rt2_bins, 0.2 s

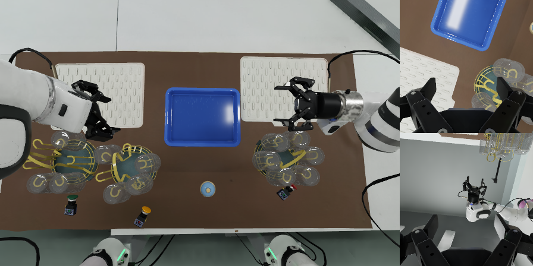R 591 -221 334, 5 100 0, -99 5 -9, 87. L 562 233 322, 5 -25 -97, -95 -32 4, 88. Camera 449 -1 856, 12 -2 -99, -1 -100 2

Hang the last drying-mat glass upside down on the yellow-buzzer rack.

0 128 128 128 128 128 128 0 132 129 130 126 128 128 0
